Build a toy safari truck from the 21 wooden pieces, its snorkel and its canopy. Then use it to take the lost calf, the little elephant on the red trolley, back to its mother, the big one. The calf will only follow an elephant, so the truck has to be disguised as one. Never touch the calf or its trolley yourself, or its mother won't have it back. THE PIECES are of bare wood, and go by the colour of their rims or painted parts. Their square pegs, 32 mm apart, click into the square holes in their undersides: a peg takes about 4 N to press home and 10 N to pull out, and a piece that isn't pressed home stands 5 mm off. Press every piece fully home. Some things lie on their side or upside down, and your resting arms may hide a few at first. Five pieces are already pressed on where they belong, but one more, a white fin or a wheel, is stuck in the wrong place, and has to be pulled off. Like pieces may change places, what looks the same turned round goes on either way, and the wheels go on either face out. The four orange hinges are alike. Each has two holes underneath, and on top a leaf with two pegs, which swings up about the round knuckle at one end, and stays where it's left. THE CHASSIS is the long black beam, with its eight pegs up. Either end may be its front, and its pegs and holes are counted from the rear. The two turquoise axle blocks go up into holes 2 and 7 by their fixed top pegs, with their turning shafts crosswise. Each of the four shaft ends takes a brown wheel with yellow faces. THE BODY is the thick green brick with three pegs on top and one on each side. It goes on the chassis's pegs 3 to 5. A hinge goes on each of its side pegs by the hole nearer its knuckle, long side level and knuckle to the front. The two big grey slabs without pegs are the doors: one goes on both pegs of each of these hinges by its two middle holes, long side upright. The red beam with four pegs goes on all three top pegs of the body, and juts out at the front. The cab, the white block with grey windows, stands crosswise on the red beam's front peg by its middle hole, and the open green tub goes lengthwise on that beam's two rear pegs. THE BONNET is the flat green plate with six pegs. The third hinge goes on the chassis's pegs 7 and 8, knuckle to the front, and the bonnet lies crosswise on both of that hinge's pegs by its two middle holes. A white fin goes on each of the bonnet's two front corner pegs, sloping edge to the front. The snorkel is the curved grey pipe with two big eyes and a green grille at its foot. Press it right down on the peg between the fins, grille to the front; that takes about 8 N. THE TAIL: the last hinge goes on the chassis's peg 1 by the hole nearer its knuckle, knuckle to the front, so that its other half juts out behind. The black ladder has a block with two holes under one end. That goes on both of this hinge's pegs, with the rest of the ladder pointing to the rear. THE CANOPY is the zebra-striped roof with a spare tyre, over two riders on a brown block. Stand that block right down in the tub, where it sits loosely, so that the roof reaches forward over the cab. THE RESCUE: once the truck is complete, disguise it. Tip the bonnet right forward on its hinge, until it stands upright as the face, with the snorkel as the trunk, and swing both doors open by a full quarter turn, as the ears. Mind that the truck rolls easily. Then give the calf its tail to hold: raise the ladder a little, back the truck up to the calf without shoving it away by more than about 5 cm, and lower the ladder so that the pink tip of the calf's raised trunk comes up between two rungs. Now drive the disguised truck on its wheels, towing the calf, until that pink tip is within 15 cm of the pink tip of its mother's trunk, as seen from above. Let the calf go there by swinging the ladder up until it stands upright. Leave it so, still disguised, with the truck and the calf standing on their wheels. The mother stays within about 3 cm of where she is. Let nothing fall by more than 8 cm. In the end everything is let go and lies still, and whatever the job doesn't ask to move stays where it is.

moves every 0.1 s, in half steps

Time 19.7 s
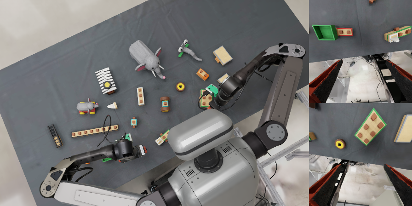C578 R578782306501599489580506560098 L478781246507599491594496533099

L501502512504504500500
L501502523507510499500
L502502526507512499500
L503502529507508499460
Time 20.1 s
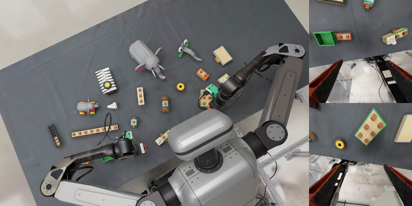C578 R578782306501599489580506560098 L478781250507600495596494528093

L503504529504506500460
L502504530504506500465
L504504531504506500484
L502504530504504500494
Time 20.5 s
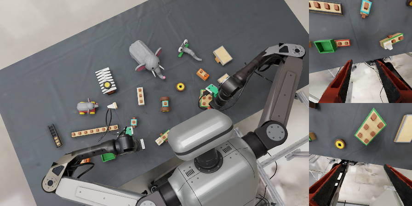C578 R578782306501599489580506560098 L478782256507600498597494525053

L502502522
L502502522503504499500
L504502527
L504504531504504500500
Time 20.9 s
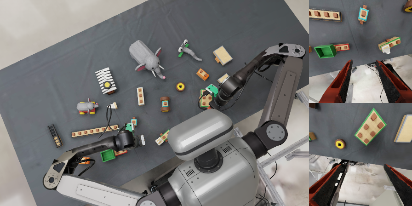C578 R578782306501599489580506560098 L478782261507600500597493523052

L504504531
L504504531502504501500
L504504531504504500500
L504504531
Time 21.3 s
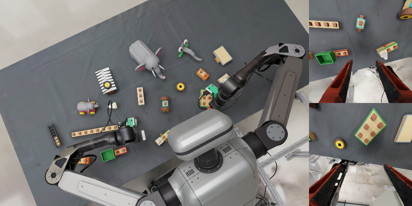C578 R578782306501599489580506560098 L479783267507600503598493521052

L503504520
L501504523502502501500
L504504527
L504504531504502502500
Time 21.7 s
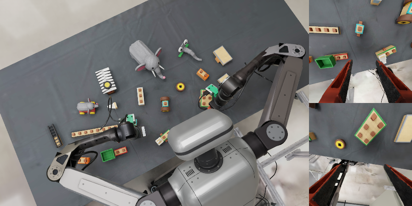C578 R578782306501599489580506560098 L479784272506600504598493520052

L504504531
L503504529502504501500
L502504530503504499500
L504504531504502500500
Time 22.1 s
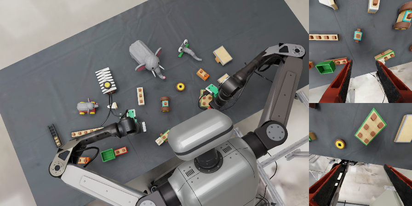C578 R578782306501599489580506560098 L479785278506600506598493518052

L502504526
L505504525
L503506529502504501500
L504506531
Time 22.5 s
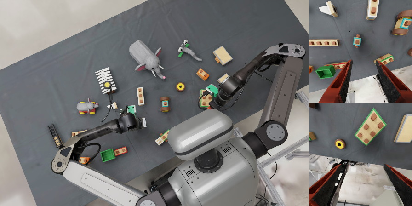C578 R578782306501599489580506560098 L479786282505600508598493518052

L505506530502502501500
L504504531504502502500
L506504531
L505506530
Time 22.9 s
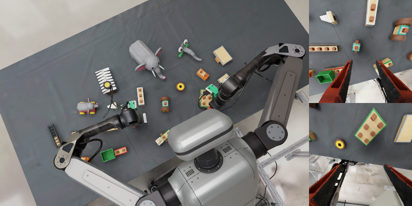C578 R578782306501599489580506560098 L479787289505599510598494517052

L505506525502502501500
L504506527
L503504529502502501500
L504506531504502502500
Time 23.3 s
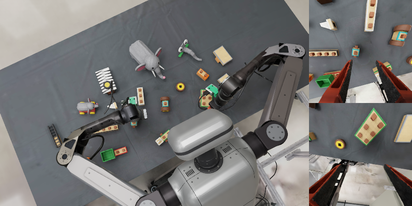C578 R578782306501599489580506560098 L479789294504599511598494517052

L505506530
L506506531
L504506531502502501500
L504506531
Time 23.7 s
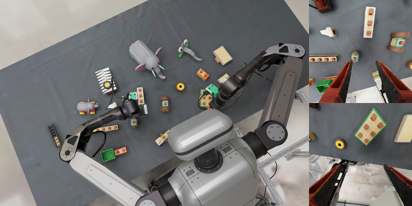C578 R578782306501599489580506560098 L479790300503599512599495516052

L506506523502502501500
L505506525
L505508528504502502500
L504508531
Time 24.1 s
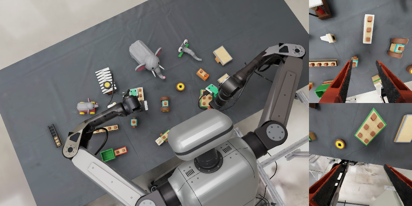C578 R578782306501599489580506560098 L479791305502599514599496516052

L505508528
L505508530502500501500
L504508531
L505508528502502501500
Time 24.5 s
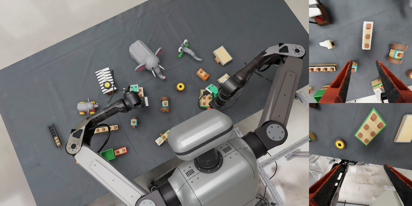C578 R578782306501599489580506560098 L480793310501599515599496516052

L505508528
L505510528501502503500
L505512528
L506512526501502503500
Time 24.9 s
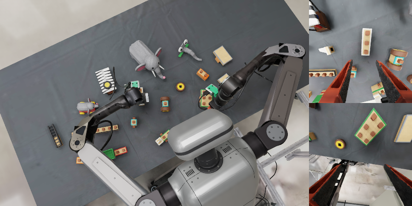C578 R578782306501599489580506560098 L480795315500599516599497515052

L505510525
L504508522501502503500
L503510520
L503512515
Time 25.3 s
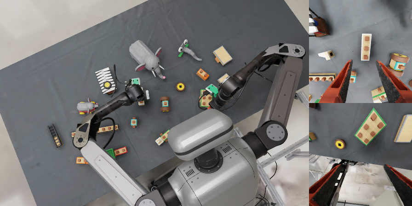C578 R578782306501599489580506560098 L480798320498599517599499515052

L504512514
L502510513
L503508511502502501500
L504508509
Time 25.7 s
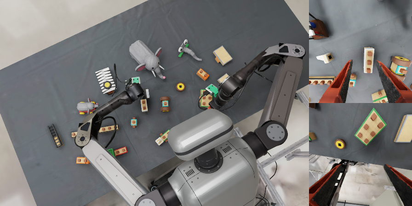C578 R578782306501599489580506560098 L480800322498599517599499514052

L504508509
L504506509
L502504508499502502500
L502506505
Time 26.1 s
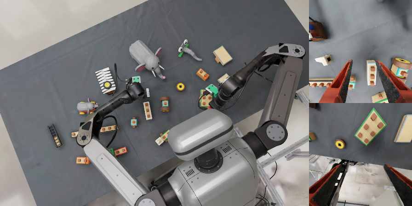C578 R578782306501599489580506560098 L480801324498598517599500514052

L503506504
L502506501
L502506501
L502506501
